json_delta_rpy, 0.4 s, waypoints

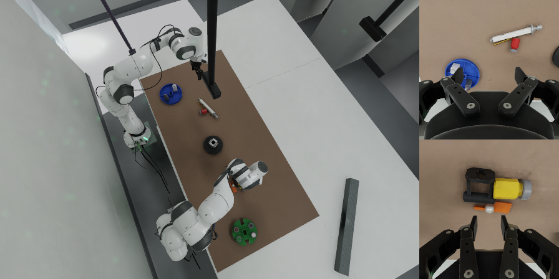R 499 -300 80, -34 -2 -94, 8 -100 -1, 41. L 544 454 332, -6 -2 -100, 3 -100 2, 88. Camera 273 -331 1453, 13 28 -95, 91 -42 0

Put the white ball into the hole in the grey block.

{"right": {"position": {"x": -20.5, "y": -0.7, "z": -54.0}, "rotation": {"roll": 0.1, "pitch": 0.0, "yaw": 0.0}}}
